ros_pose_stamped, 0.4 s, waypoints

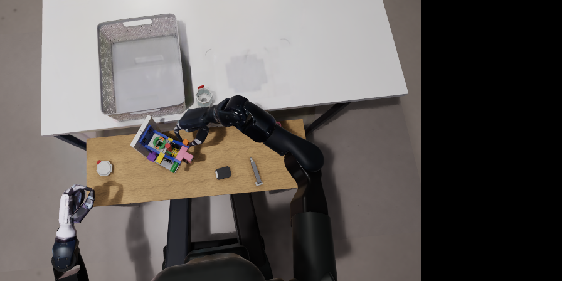R 423 25 136, -69 50 -53, 61 79 -4, 25, tips -55 90 159, -59 136 172, -48 91 112, -66 101 104, -85 106 97. L 321 307 184, 41 -91 7, 84 41 35, 0, tips -4 104 160, -6 136 166, 13 109 112, 26 107 111, 47 108 113. Camera 208 -24 1061, 22 -3 -97, -16 -99 -1
right_pose: {position: {x: 0.4231, y: 0.0250, z: 0.1361}, orientation: {x: -0.288, y: -0.825, z: -0.141, w: 0.466}}
right_gripper: {position: 0.0246}
right_thumb: {thumb_x: -0.0545, thumb_y: 0.0902, thumb_z: 0.1595}
right_index: {index_x: -0.0589, index_y: 0.1356, index_z: 0.1717}
right_middle: {middle_x: -0.0480, middle_y: 0.0907, middle_z: 0.1120}
right_ring: {ring_x: -0.0658, ring_y: 0.1006, ring_z: 0.1039}
right_little: {little_x: -0.0845, little_y: 0.1057, little_z: 0.0966}
left_pose: {position: {x: 0.3207, y: 0.3068, z: 0.1839}, orientation: {x: 0.465, y: 0.498, z: -0.282, w: 0.675}}
left_gripper: {position: 0.0000}
left_thumb: {thumb_x: -0.0043, thumb_y: 0.1040, thumb_z: 0.1600}
left_index: {index_x: -0.0057, index_y: 0.1359, index_z: 0.1657}
left_middle: {middle_x: 0.0127, middle_y: 0.1091, middle_z: 0.1124}
left_ring: {ring_x: 0.0264, ring_y: 0.1065, ring_z: 0.1111}
left_little: {little_x: 0.0468, little_y: 0.1084, little_z: 0.1133}

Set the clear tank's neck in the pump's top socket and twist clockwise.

right_pose: {position: {x: 0.4240, y: 0.0241, z: 0.1747}, orientation: {x: -0.290, y: -0.825, z: -0.143, w: 0.464}}
right_gripper: {position: 0.0312}
right_thumb: {thumb_x: -0.0545, thumb_y: 0.0904, thumb_z: 0.1594}
right_index: {index_x: -0.0589, index_y: 0.1351, index_z: 0.1716}
right_middle: {middle_x: -0.0480, middle_y: 0.0907, middle_z: 0.1119}
left_thumb: {thumb_x: -0.0044, thumb_y: 0.1036, thumb_z: 0.1601}
left_index: {index_x: -0.0057, index_y: 0.1354, index_z: 0.1655}
left_middle: {middle_x: 0.0126, middle_y: 0.1092, middle_z: 0.1124}
